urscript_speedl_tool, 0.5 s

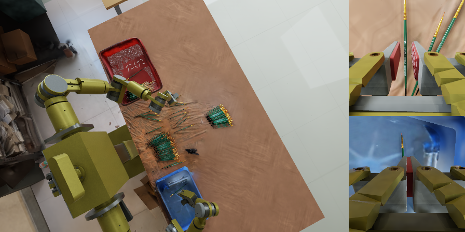R 34 1216 -425, -47 88 -9, -54 -20 81, 0. L -1 1268 222, 18 98 12, 54 0 -84, 16. Camera 1287, 0 100 8, 100 0 0

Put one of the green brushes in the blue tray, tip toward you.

speedl(in_tool([-0.006, -0.005, 0.016, 0.14, -0.03, 0.03]), a=5) # right
rq_move(209) # right
speedl(in_tool([0.000, 0.000, 0.000, 0.00, 0.00, 0.00]), a=5) # left
rq_move(199) # left
